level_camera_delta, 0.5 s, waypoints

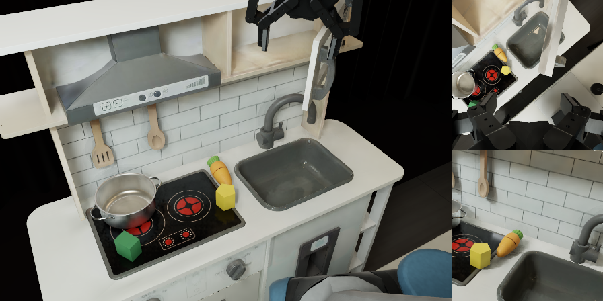R 100 255 545, 0 98 20, 98 4 -22, 85. Camera 641, 0 63 78, 100 0 0

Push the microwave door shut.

R536534497500461499500
